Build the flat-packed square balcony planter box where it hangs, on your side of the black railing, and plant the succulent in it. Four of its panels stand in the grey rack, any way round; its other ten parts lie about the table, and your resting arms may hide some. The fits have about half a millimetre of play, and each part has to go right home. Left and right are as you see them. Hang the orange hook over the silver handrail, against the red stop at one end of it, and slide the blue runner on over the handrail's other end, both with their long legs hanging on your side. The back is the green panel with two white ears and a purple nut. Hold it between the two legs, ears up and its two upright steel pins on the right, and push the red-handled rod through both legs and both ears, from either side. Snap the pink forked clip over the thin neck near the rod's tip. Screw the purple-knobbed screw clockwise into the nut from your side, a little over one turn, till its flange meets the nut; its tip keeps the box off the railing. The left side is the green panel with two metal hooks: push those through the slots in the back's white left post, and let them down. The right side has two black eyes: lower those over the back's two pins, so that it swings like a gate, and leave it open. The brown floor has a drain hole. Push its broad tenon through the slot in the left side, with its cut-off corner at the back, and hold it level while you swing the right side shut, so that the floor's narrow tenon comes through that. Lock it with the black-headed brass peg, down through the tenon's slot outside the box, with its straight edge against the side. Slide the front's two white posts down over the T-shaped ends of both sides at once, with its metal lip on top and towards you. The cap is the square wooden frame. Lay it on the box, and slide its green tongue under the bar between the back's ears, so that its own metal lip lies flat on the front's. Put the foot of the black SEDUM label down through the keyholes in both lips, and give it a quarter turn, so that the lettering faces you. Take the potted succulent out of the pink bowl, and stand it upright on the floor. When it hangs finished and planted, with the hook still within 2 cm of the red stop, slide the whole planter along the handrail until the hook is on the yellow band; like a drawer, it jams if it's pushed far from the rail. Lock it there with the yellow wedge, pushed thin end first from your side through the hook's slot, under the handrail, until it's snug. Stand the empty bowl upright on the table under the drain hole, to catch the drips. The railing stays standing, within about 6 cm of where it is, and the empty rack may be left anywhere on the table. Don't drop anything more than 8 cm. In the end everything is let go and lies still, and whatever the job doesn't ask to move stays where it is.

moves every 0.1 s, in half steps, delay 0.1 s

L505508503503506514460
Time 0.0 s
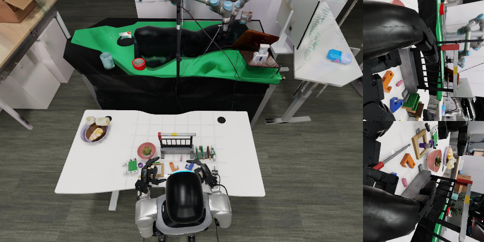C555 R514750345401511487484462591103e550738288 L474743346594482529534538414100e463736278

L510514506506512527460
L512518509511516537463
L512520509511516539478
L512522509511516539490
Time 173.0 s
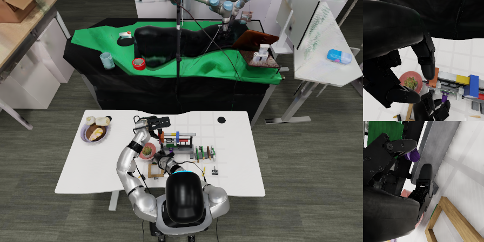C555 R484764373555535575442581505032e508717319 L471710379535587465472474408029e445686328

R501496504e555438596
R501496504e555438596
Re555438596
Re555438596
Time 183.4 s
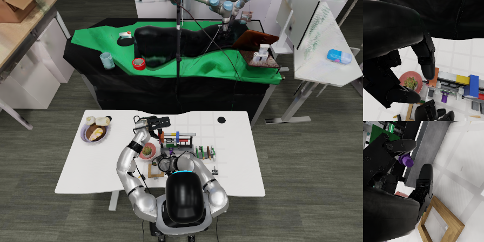C555 R487763365561540568444583501032e515701334 L471710379535587465472474408029e445686328

R480500501514490534500
R481502498514490532500
R481502498514492532500
R484498500509494522500
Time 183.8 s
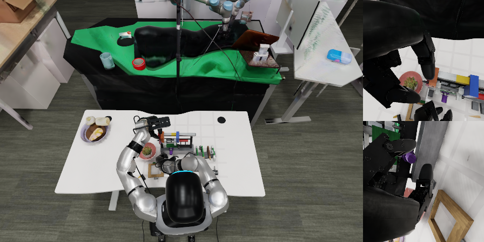C555 R486763366551544574432573504032e518701336 L471710379535587465472474408029e445686328

R487496499503498514500
R491498498499498506500
R493498497
R493498497
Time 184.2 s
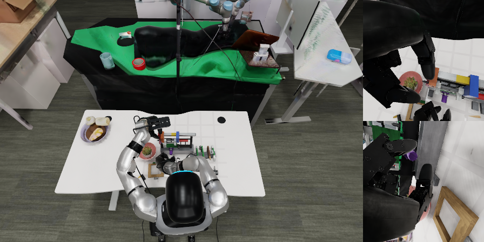C555 R485763366547544576428569504032e520702336 L471710379535587465472474408029e445686328

R495498497
R495498497
R495500497
hold
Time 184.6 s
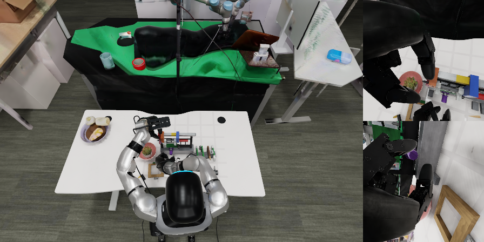C555 R484763366546545576427568504032e520702336 L471710379535587465472474408029e445686328

hold
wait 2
R500500508501500498500
R502500516501502496500
R503500520501502494500
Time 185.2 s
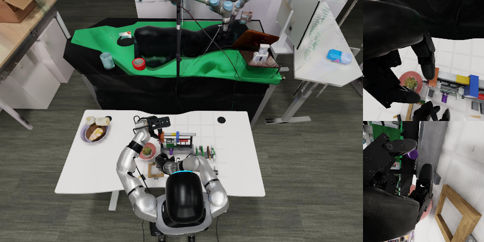C555 R484763367546545576427568504032e520702336 L471710379535587465472474408030e445686328

R505500521498502492500
R505502519498502492500
R505502519498502492500
R506502515499502494500
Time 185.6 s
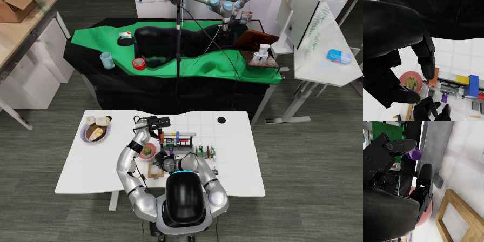C555 R483762370548543577429571505033e518703335 L471710379535587465472474408030e445686328

R508502517499502494500
R508502517499502494500
R506502515499502494500
R507500511
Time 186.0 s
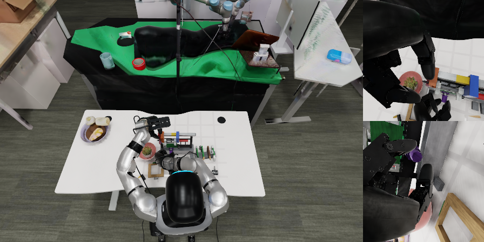C555 R484763373549541577432573505033e517704334 L471710379535587465472474408030e445686328

R505500505
R505502503
R505500503
R505500503
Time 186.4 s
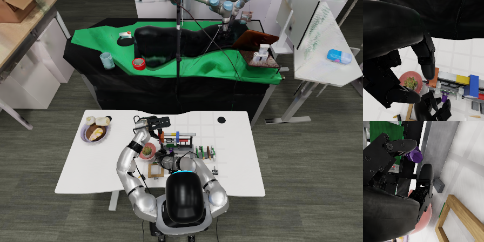C555 R484762374549541577432573505033e516704334 L471710379535587465472474408030e445686328

R504502501
R504500501
hold
hold
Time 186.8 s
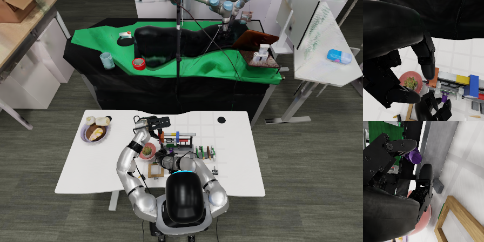C555 R484763373550541576432574504033e516704334 L471710379535587465472474408030e445686328

hold
R500498502502502500466
R500500502500502500466
R500500502500500500478
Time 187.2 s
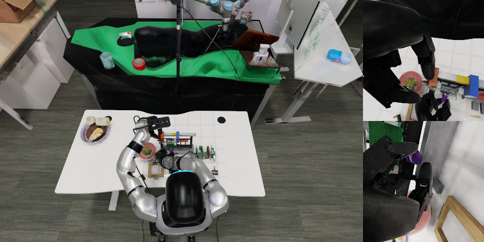C555 R484763374551541576433574505021e516704334 L471710379535587465472474408030e445686328

R498502499500498502487
R498502499500498502487
R498502499500500502487
R498502499499498515490
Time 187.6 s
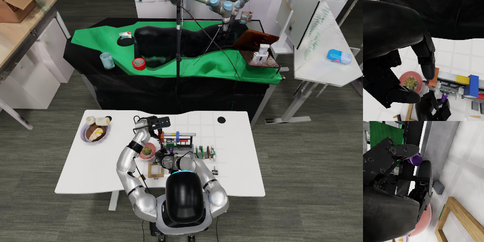C555 R484762374551541576433574506017e517704334 L471710379535587465472474408030e445686328

R498500499499496529490
R497502497499494539490
R495502497499494541490
R495500495499496541490
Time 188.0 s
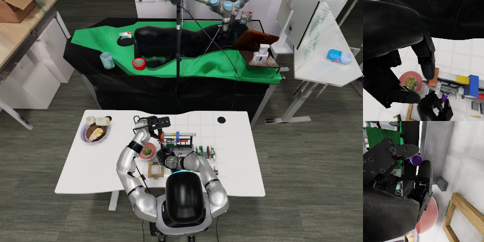C555 R485762374542549576421561504017e521703336 L471710379535587465472474408030e445686328

R495500497499496541490
R495500495499496541490
R495500497499496541490
R495500495499496541490
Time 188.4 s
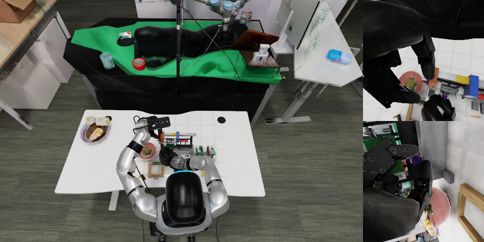C555 R484762374527558577408540502017e528706338 L471710379535587465472474408030e445686328

R495500495497496542490
R497500495497496542490
R497500495497496540490
R495500495497498540490
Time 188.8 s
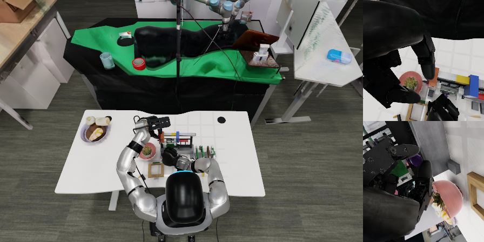C555 R484762374509563577401515500017e534710337 L471710379535587465472474408030e445686328

R495500495497498540490
R495500495497498542490
R495500495495498542490
R495500497495498542490
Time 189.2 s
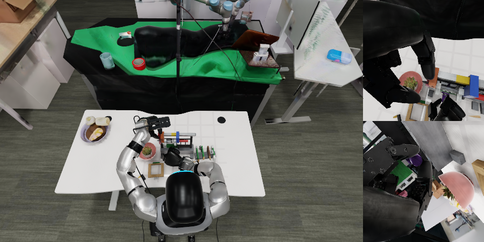C555 R485762374492563577400491498017e537716334 L471710379535587465472474408030e445686328

R495500497493498543490
R498500499494500528490
R497500497495500513490
R495500495
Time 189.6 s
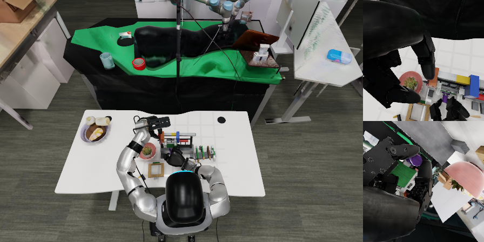C555 R485761374479561577404471497017e537720331 L471710379535587465472474408030e445686328

R493500496
R493500496
R495500495
R495500497
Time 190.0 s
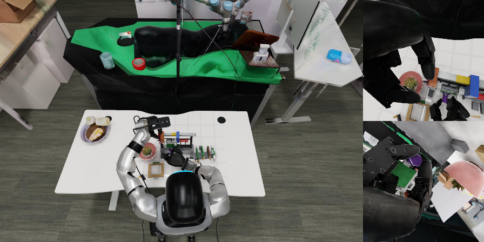C555 R485761374478561576405470497017e537720331 L471710379535587465472474408030e445686328

hold
hold
hold
R500502500500500498519
R500502500500500500519
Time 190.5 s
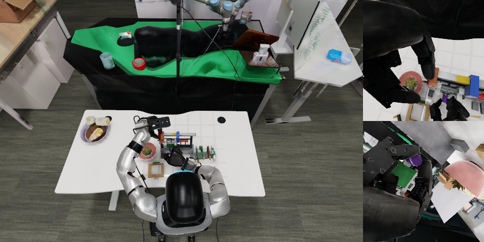C555 R485761374478561576405470497017e537721330 L471710379535587465472474408030e445686328

R502502500500500500516
R500500500500500500510
R498498499500500500508
R500498502500500500507
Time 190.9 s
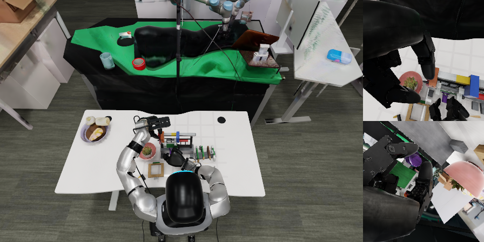C555 R485762374479562576405470498023e537721330 L471710379535587465472474408030e445686328

R500498500502500500506
R498498500500500500506
R498496500501500485506
R498496500501500471505
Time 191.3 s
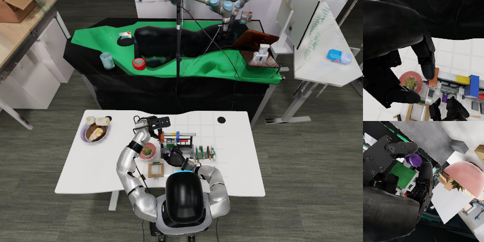C555 R485761374480562576404471499025e537720331 L471710379535587465472474408030e445686328

R497498497502500463505
R501504496501500459505
R503504495501502459505
R503504497502502456505
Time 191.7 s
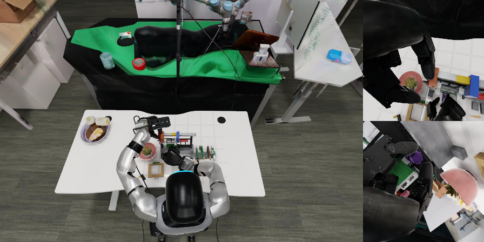C555 R484761374496565576400495500025e536714335 L471710379535587465472474408030e445686328

R503504497502502456505
R503504497500502457505
R503504495501500459505
R503504497501502459505
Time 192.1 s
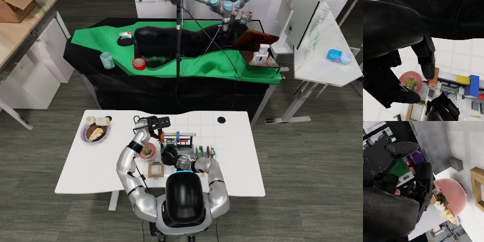C555 R484761374512564576401517501025e533709337 L471710379535587465472474408030e445686328

R504504501500502457505
R506504501500502457505
R509504502500504457505
R512504506501506459505
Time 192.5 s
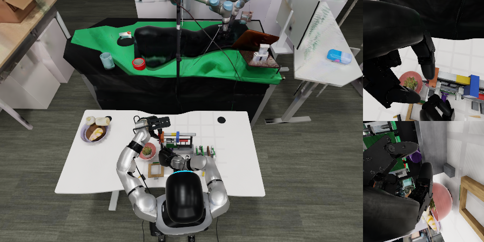C555 R483762373527559576409541500025e527705338 L471710379535587465472474408030e445686328

R510502506501506459505
R512500507500506457505
R512500507502506456505
R512500509502506456505
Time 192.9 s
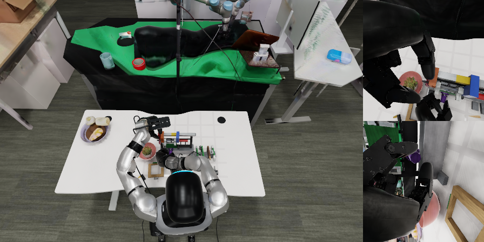C555 R483762372543549576424565501025e520703336 L471710379535587465472474408030e445686328

R511498510502506473505
R511496510501504487505
R510496508501502496505
R506496509503502497505
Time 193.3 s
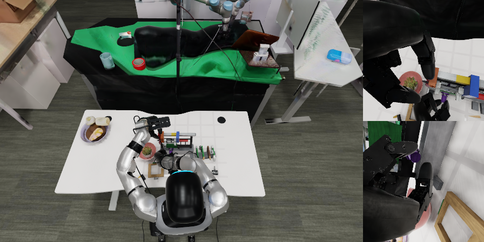C555 R483763372549544575432573502026e516703334 L471710379535587465472474408030e445686328

R506496509
R506496509
R506498507
R503498505
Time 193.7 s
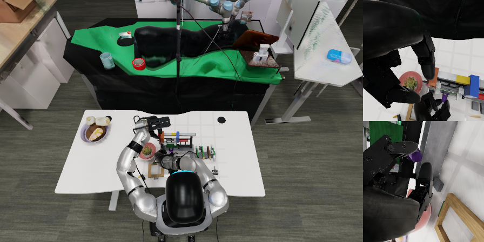C555 R484762373550543575432574503026e516703334 L471710379535587465472474408030e445686328

R503500503
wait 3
R502502501
R505504503498502500500
R505502503
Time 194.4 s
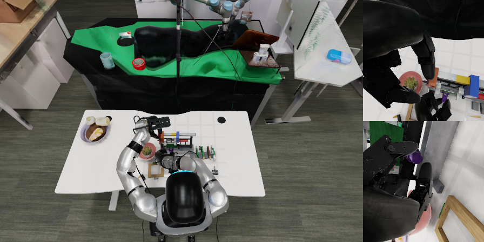C555 R484762374550542575433574504026e516703334 L471710379535587465472474408030e445686328

R503502503
hold
hold
hold
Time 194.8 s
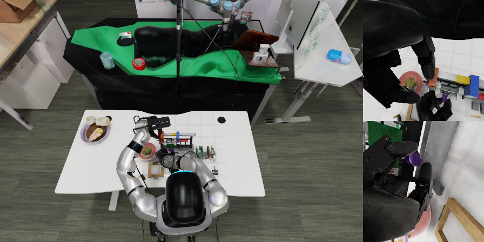C555 R485763374551542575433574504026e516704334 L471710379535587465472474408030e445686328

hold
R500500498500500500472
R500500498500500500472
R500500498500500500483
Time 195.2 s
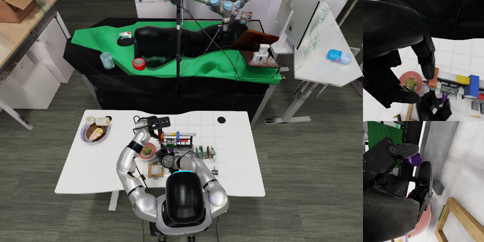C555 R485763374551542575433574504018e516704334 L471710379535587465472474408030e445686328

R499502496500498500488
R500502498500498500488
R500502498500498500488
R498500499499498515490
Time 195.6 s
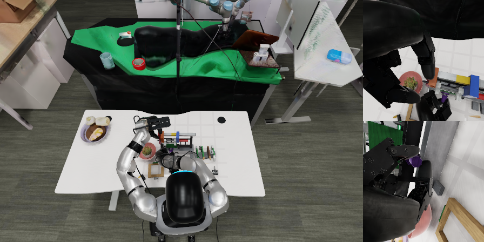C555 R485762374551542575432573505016e517703334 L471710379535587465472474408030e445686328

R498500499499496529490
R495500497499496539490
R495500495499496541490
R493500496499496541490
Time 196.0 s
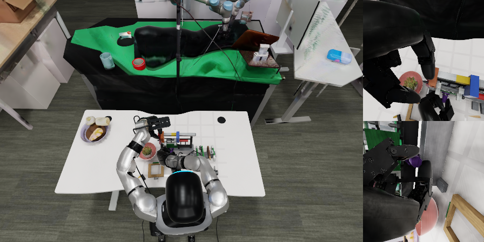C555 R485762374543551575421561503016e522703337 L471710379535587465472474408030e445686328

R492500494499496541490
R493500496501496541490
R493498496499496541490
R493498496499496541490
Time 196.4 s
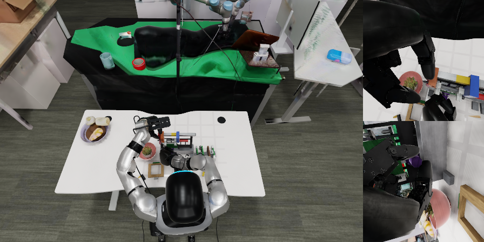C555 R485762374526560575407537502016e529706338 L471710379535587465472474408030e445686328

R493498496499496541490
R493496497500498543490
R493496496500496543490
R495496497499498541490
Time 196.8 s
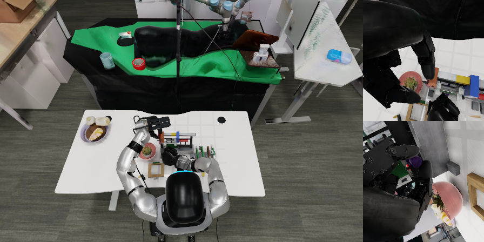C555 R485762374510565575401515500016e534710337 L471710379535587465472474408030e445686328

R493498497499498541490
R496498499499498541490
R496496501498498544490
R496496499497498542490
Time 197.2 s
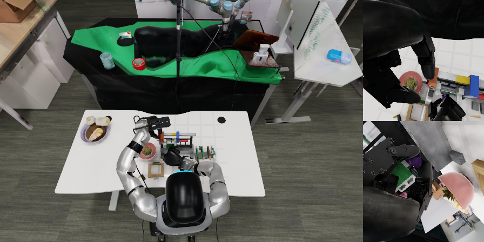C555 R484762374490564576401487498016e537716334 L471710379535587465472474408030e445686328

R498496500497500542490
R498498500498500527490
R499498502497502515490
hold
